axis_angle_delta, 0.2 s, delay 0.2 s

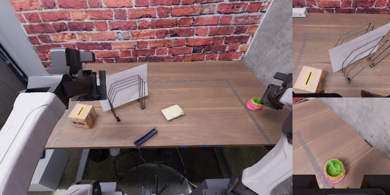R 378 -556 93, 64 -46 -61, -59 -81 0, 24. L 307 247 251, 77 -1 -63, 0 -100 2, 73. Camera -73 53 630, 70 -1 -72, -2 -100 -1

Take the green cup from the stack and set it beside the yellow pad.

right position: 2.2 -1.8 -0.6; rotation: 0.33 0.60 0.73 0.3; gripper: 2.4
left rotation: 0.67 -0.74 0.03 0.1
